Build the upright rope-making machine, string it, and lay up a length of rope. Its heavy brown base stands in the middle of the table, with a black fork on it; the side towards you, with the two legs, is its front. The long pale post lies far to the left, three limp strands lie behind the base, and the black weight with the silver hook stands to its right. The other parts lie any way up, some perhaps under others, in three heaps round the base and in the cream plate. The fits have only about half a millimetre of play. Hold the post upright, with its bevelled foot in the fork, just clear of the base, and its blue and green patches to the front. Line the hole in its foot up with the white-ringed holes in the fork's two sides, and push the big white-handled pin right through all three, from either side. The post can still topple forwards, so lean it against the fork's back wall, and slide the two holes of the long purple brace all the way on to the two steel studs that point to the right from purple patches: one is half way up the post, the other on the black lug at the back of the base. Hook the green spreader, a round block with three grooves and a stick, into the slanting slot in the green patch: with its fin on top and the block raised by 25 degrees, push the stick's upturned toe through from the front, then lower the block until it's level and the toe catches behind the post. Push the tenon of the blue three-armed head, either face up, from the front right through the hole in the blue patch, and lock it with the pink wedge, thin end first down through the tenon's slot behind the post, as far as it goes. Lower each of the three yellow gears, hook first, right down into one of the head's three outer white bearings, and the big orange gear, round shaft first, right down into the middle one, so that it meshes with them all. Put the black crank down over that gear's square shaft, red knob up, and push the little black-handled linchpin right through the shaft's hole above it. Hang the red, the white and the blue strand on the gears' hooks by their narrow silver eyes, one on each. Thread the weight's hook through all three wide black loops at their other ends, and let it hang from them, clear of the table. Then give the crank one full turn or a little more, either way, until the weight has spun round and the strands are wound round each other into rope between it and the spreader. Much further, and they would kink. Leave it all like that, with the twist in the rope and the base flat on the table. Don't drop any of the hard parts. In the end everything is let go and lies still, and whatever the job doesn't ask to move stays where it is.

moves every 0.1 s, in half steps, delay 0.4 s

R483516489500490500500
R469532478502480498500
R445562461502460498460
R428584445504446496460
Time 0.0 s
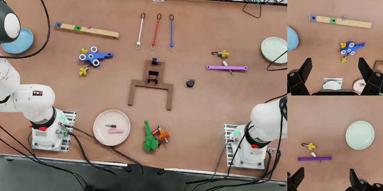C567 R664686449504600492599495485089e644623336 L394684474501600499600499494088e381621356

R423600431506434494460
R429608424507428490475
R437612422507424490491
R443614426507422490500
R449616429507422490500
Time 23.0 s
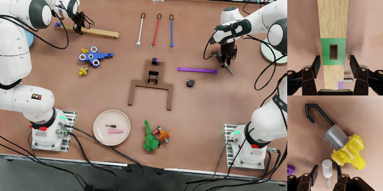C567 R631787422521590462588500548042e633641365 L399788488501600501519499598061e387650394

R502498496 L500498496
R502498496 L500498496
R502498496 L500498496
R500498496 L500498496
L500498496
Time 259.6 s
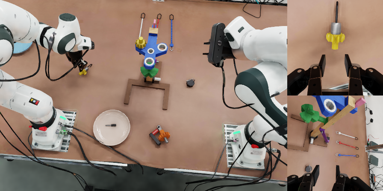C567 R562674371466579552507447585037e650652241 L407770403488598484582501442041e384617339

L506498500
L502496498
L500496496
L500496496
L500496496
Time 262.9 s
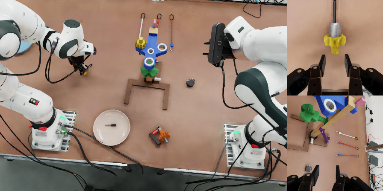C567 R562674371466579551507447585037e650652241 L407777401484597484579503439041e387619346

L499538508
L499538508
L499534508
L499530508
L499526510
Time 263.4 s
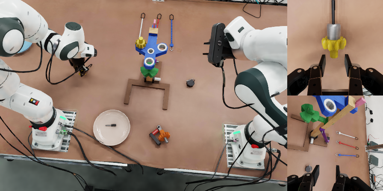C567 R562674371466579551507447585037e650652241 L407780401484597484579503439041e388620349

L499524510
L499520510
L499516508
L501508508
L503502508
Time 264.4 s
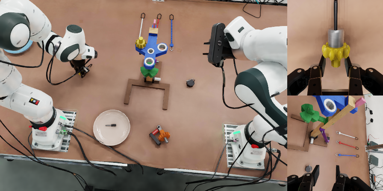C567 R562674371466579551507447585037e650652241 L406785402484597485579504439041e390622355

L500496496
L500496496
L498496496
L498496496
L498496496
L498496496
L498496496
L498496498
L498496498
L500496498
L500496498
L500496498
L500496498502500500460
L500498498502500500460
L500498498502500500462
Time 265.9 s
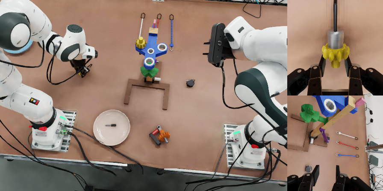C567 R562674371466579552507447585037e650652241 L406785402483597485579504439041e390622355

L500500500502500500479
L500500502502500500484
L502500504502500500483
L502500504502500500484
L502500504
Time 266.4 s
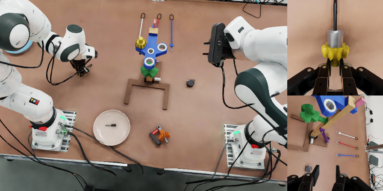C567 R562674371466579552507447585037e650652241 L406785401483597485579504439017e390622354

L502500504
hold
hold
L500488500
L500474500
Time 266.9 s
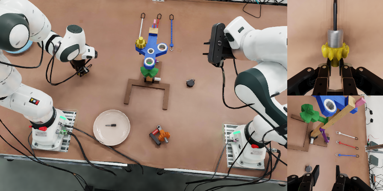C567 R562674371466579552507447585037e650652241 L406785402483597485579505439017e390622354

L500454500
L500438496
L499432492
L501430490
L505450488
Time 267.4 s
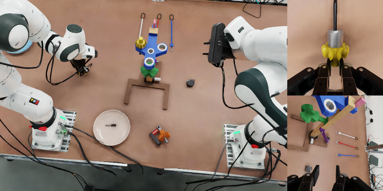C567 R562674371466579552507447585037e650652241 L406783403483598487579505439017e389621351

L507470486494502496490
L507488486494502494490
L509498485492502495490
L509502487492502495490
L509502489492502495490
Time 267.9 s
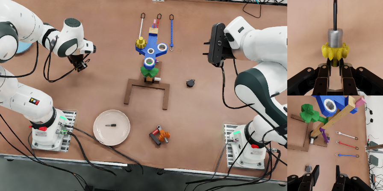C567 R562674371466579552507447585037e650652241 L405773404481598488579508440017e386618342

L509500491494502496490
L508500495
L506500500
L504500502
L502498504
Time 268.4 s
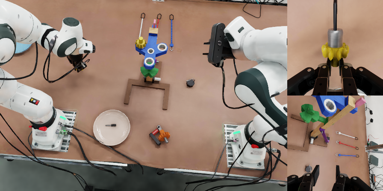C567 R562674371466579552507447585037e650652241 L406772402483598486579505439017e385618340

L502498504
L502500504
hold
hold
hold
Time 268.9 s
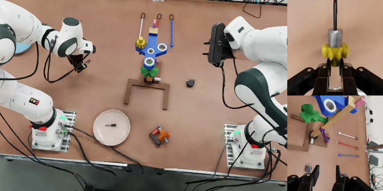C567 R562674371466579552507447585037e650652241 L406772401483598486579504439017e385618340

hold
R484504493485498509500 L498476498502506504490
R467510484471496518500 L496450496507514508490
R450516477452494529500 L496406494513526515490
R438520472436490536500 L492366495521536521490
R432520474428488541500 L492336493528544528490
R428514477426488541500 L493324488534550530490
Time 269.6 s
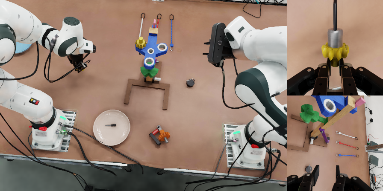C567 R561674371465579550509450586037e651650243 L407771401482597485578505438017e384618336

R426508479426486541500 L499322486538554532490
R428504479428486541500 L503328486538558534490
R430500478429484543500 L509338485540560535490
R432498478431484543500 L517342489541562537490
R433496480433486544500 L527344490541564537490
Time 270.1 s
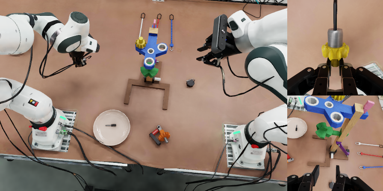C567 R554678366446581522514483598037e655641252 L409749399468595498561519423017e378618317

R433494482433486544500 L538344494541566539490
R431494484435488544500 L546344495541566539490
R431494484435488544500 L554346495543566539490
R431496486441490542500 L560350494543566539490
R431498488444490540500 L566354492541566539490
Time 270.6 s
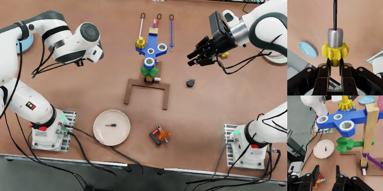C567 R545682361426566485507530595037e657629270 L415721394455584531522544413017e363626293

R450496495464492530500 L571358489541566541490
R466492504479496521500 L575360489541566541490
R479482509493498514500 L581364487541566539490
R485470509499500512500 L587368484541566539490
R487466509501500512500 L593372482541568539490
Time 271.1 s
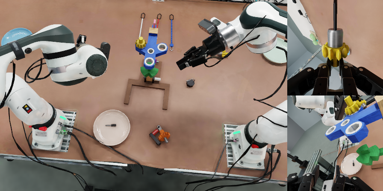C567 R534685356415534459491566575037e654621288 L429694388460560569470562428017e351634286

R489466509501500512500 L601376479541570537490e450530499
R491474509501500508500 L607384477541570537490
R494486506 L611388475541570537490
R498496506 L614394471541568537490
R500502504 L618402468541568539490
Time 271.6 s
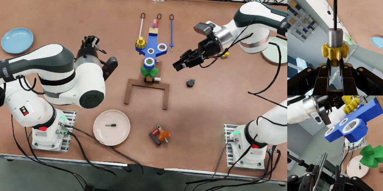C567 R532685356415530458488568572037e651619292 L443675384479538590434562458017e344637287

R500504504 L622412466539568540490
R500506504 L628420464539570540490
R500506502 L636430461537568540490
R500504502 L642440457537568540490
L651456454533564540490
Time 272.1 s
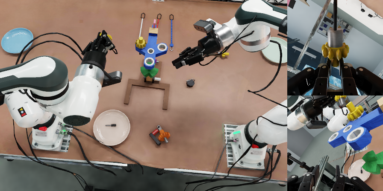C567 R531682357414528458486568572037e651619293 L465657377513516598412548504017e338640289

L661472453531562540490
L654498462524552535490
L643518473520544531490
L608544489512528523490
L574560499505518514490
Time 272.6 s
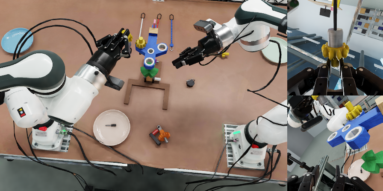C567 R531682357414528458486568572037e651619293 L487643368550501587415521549017e338637292

L546550503500512506490
L530532500500510502490
L520516499500508500490
L516508501500506500490
L516508501500506500490
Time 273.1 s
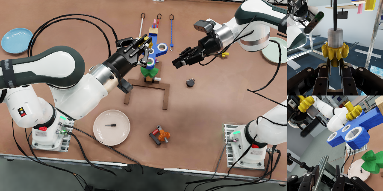C567 R531682357414528458486568572037e651619293 L505646364566501575425503566017e347630298

L516508501500506500490
L514508501
L512506501
L510504501
L508502499
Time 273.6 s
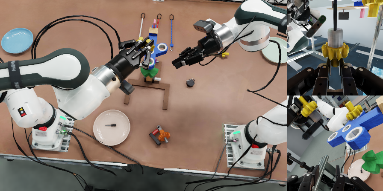C567 R531682357414528458486568572037e651619293 L506649363567501574426503567017e349628298

L506500500
hold
hold
hold
hold
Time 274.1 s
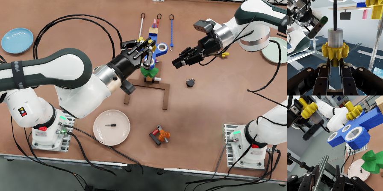C567 R531682357414528458486568572037e651619293 L508650364568502573427502568017e350628298

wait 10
L498506498502500498490
L498512496506500494490
L498520496506500494490
L496530498504498496490
L494534502
L496534506
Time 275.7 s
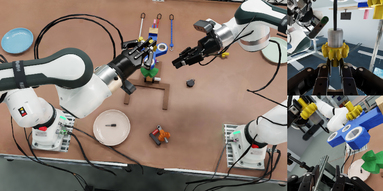C567 R531682357414528458486568572037e651619293 L508649363569501573427503569017e351628298

L496532506
L499534508
L498534506
L501532508
L501528508
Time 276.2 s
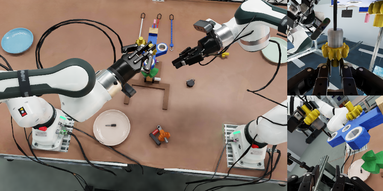C567 R531682357414528458486568572037e651619293 L508653362569498572428503569017e351628298

L500528506
L500528506
L500524506
L500522506
L500522506
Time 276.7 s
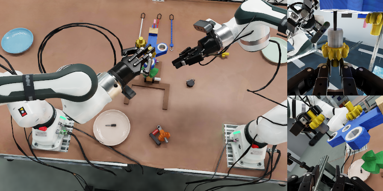C567 R531682357414528458486568572037e651619293 L508657362569498572428503569017e352628298

L501518508
L501516508
L501512508
L500510506
L500510506
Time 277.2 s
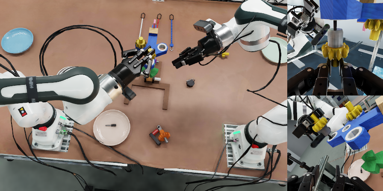C567 R531682357414528458486568572037e651619293 L508660362569498572428503569017e352627298

L500510506
L500508504
L500504504
hold
hold
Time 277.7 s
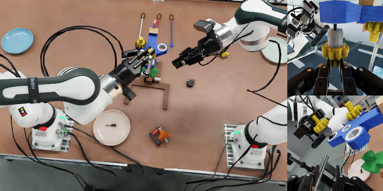C567 R531682357414528458486568572037e651619293 L508661362569498573427503569017e353627298

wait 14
L500500498
L500504498502500502490
L500506498
L500510498
L500512498
L500514498
L498518498
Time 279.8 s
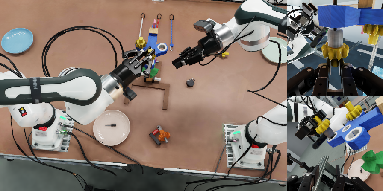C567 R531682357414528458487568572037e651619293 L508662363568498573427502568017e354627298

L498520500
L498520500
L498518500
L500516500
L500514502
L500514502
L500514502
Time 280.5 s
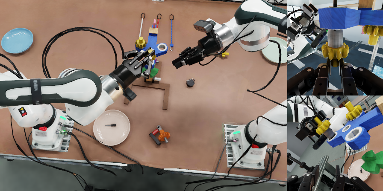C567 R531682357414528458487568572037e651619293 L508662362569498573427502569017e354627298

L500510502
L502506502
hold
hold
hold
hold
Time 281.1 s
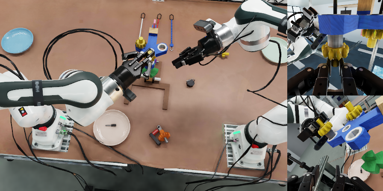C567 R531682357414528458487568572037e651619293 L508664363568498573427501568017e354627298

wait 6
L500500500
L500506500
L500512500
L500516500
L500522500
L500528500
L498526500
L498528500
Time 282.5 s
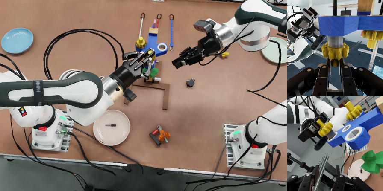C567 R531682357414528458487568572037e651619293 L508664363568498573427502568017e355626298

L496528500
L496528500
L496528498
L496524500
L496518500
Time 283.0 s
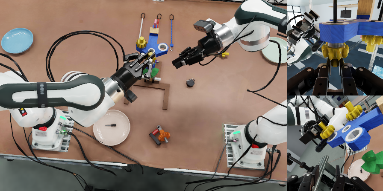C567 R531682357414528458487568572037e651619293 L508667363568498573427502568017e356626298

L496514500
L494514500
L494514500
L494514500
L496512500
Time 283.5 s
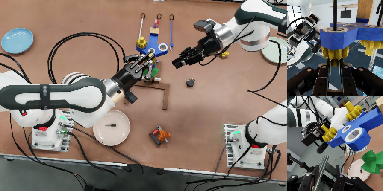C567 R531682357414528458487568572037e651619293 L509669362568498573427502568017e357625299

L496510500
L496510502
L496510502
L496510502
L496508502
L496508502
L496508502
L500500500
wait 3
R519514513502500500500 L500500500500500500515
R536528526504500498500 L500500500500500500515
R567548548506500494500 L485500485500500500515
R595566568509500489500 L472498468500500500506
R609578579511500487500 L447490451498498496500
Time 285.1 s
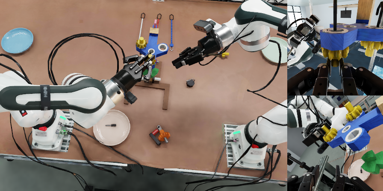C567 R531682357414528458487568572037e651619293 L508669362568497573427502568017e357626298

R613582581509498487500 L418490441496494494500
R613586581509498487504 L384484479485482485500
R611588581509496485500 L361478523476470473500
R611588581511496483500 L356470565468458464500
R610586583511496483500 L361460585463452460500
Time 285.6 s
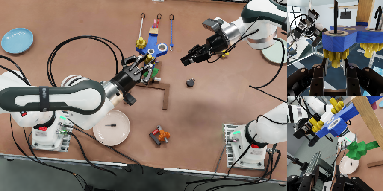C567 R546692368414536463495565576037e650619294 L506671359567499574426504567032e353627297

R610584585511496481500 L375460584459450457500
R612584587511496481500 L387464579457452457500
R614588589513496479500 L397470575455452455500
R614590591513498477500 L403474574453452453500
R616592591513498477500 L408474572453452453500
